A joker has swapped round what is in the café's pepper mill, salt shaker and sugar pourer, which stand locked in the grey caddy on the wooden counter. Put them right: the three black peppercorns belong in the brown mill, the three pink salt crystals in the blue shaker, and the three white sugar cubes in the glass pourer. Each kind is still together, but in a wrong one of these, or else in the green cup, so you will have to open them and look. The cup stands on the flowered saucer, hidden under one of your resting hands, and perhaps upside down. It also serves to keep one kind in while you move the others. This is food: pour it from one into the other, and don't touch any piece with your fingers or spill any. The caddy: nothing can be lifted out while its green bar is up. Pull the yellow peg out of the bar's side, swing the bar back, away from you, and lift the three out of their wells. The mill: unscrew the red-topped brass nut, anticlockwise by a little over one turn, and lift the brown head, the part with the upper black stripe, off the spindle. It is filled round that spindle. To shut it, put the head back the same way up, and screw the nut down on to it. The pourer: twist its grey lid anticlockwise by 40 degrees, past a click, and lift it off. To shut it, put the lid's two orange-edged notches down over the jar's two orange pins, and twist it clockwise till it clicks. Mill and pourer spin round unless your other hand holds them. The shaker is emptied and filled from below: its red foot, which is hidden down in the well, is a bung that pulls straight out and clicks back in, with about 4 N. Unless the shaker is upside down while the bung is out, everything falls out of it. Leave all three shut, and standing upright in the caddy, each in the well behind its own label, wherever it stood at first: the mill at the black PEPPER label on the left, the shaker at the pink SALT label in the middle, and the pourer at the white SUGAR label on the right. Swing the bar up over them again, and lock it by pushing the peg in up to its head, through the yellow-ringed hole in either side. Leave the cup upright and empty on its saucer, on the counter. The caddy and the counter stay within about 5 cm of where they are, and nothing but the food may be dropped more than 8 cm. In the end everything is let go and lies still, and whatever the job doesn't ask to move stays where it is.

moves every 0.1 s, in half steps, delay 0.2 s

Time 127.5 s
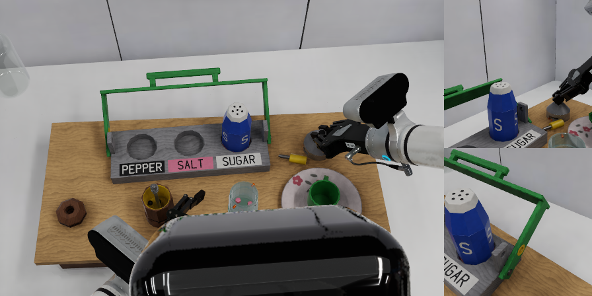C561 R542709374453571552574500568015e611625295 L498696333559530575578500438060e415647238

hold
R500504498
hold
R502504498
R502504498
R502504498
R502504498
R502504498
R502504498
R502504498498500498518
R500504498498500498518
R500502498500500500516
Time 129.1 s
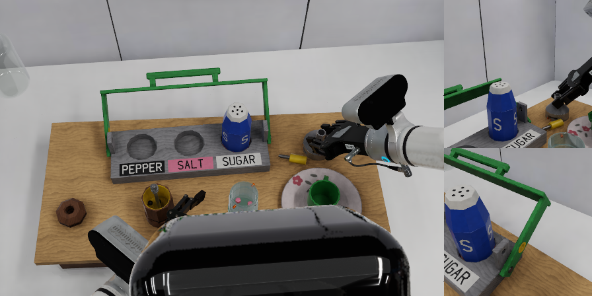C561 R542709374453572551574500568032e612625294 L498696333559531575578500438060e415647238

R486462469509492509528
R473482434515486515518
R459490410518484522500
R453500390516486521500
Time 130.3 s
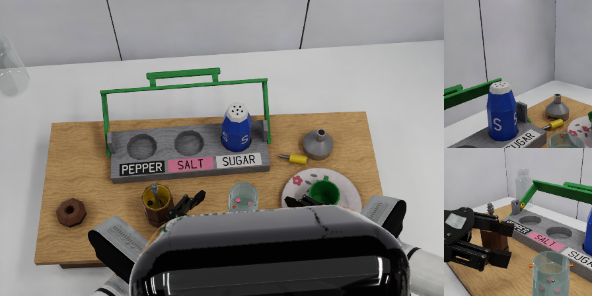C561 R521706333429548552560501580059e617634266 L498696333559531575578500438060e415647238

hold
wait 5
R483502513509502511500
R468508526517502519500
R460514529517500519500
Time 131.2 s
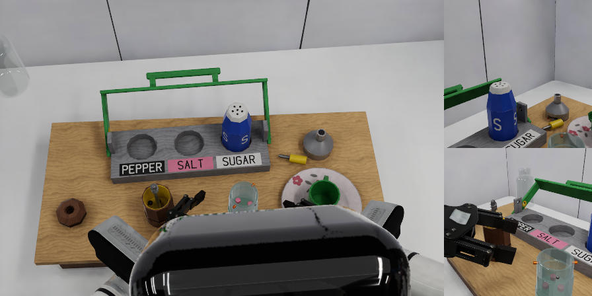C561 R521706333429546553560501580059e615637265 L498696333559531575578500438060e415647238

R455508533515500517500
R451510530507500509500
R449512532
R460508527
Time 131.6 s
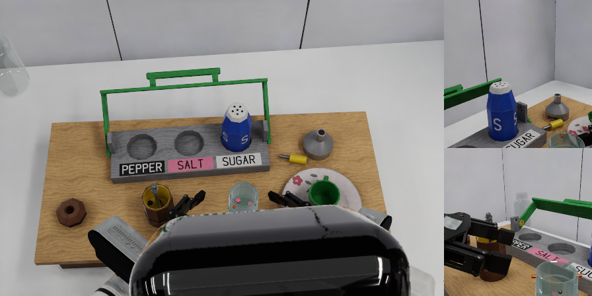C561 R514709339425532558561500579059e608643271 L498696333559531575578500438060e415647238

R472510520
R485504511500500500460
R494500506500500500460
R498500502500500500460
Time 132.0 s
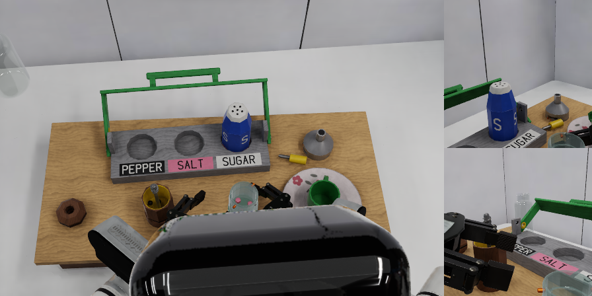C561 R507711343425531558561500579054e602647275 L498696333559531575578500438060e415647238

R500500500500500500460
R500500500500500500460
R500500500500500500460
R500476502
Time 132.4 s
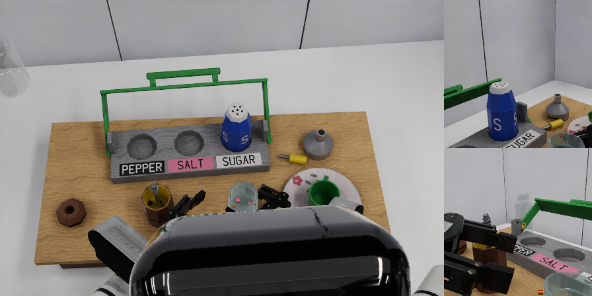C561 R507711343425531558561500579046e601647275 L498696333559531575578500438060e415647238

R500452502
R502460502
R504490500
R504502500
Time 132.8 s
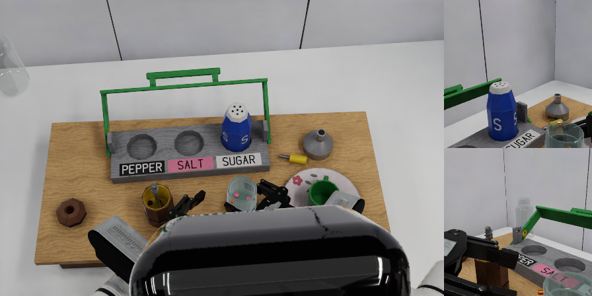C561 R506706343425531558561500579046e604646274 L498696333559531575578500438060e415647238

hold
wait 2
R523468508511496493490
R549438516521492484490
R578414526539484467490
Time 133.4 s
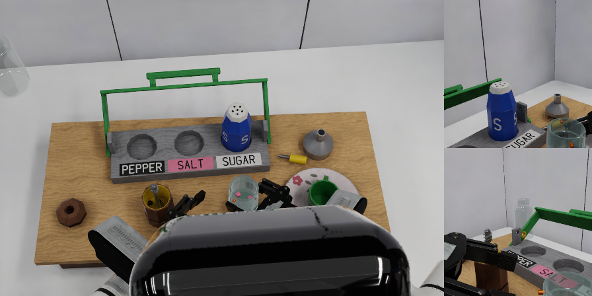C561 R507704343425532558561498580046e606644273 L498696333559531575578500438060e415647238

R592408527550478452490
R596434530552478448490
R594468526552478450490
R600522528550476450490
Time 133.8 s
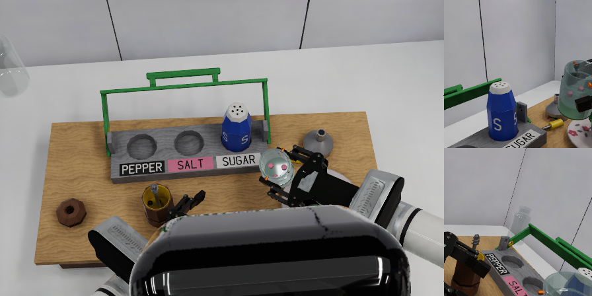C561 R521687348426533558546462580046e618632273 L498696333559531575578500438060e415647238

R604552534550476452490
R588560529535484465490e495506510
R562542523522490482490e490518503
R525520510511494493490
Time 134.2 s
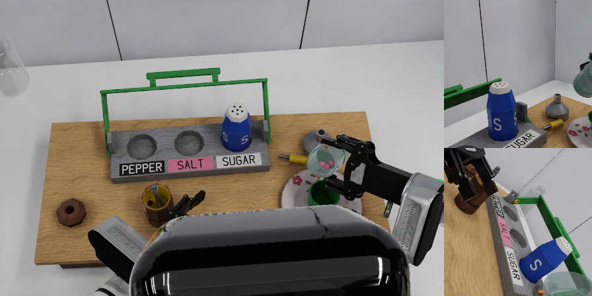C561 R542693354429538559515426565046e623622275 L498696333559531575578500438060e415647238

R508506505
R492494499
R496498500
hold
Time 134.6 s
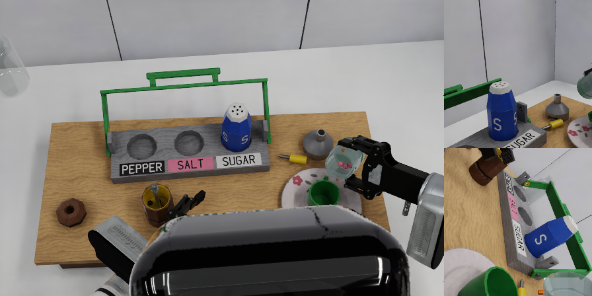C561 R548697356429538559508421561046e621625276 L498696333559531575578500438060e415647238

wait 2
R500502502517500489490
R498504502536500477490
R496508494544500473490
R495508492546502472490
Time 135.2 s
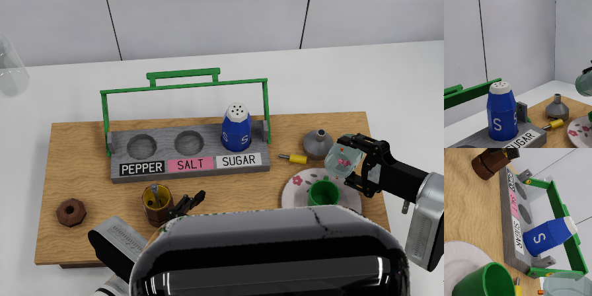C561 R548696357431537562502415552046e621627273 L498696333559531575578500438060e415647238

R495508492540502475490
R493506489534502481490
R494504494532502482490e458544454
R494506494527502484490
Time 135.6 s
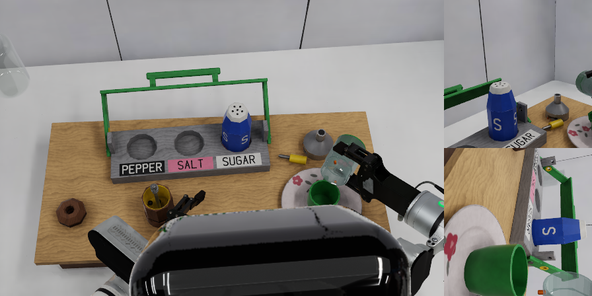C561 R547697356437528573482404522046e615637260 L498696333559531575578500438060e415647238

R491502491525500486490
R493498491525500486490
R494496494527502486490
R494496494527502486490
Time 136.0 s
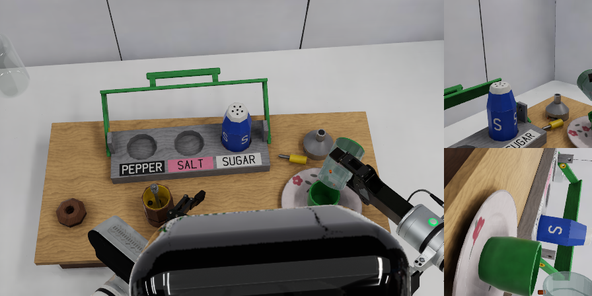C561 R546698355441521578469405502046e607644253 L498696333559531575578500438060e415647238

R491496491525500486490
R491494491525500484490
R493494491527500484490
R493494491527500486490
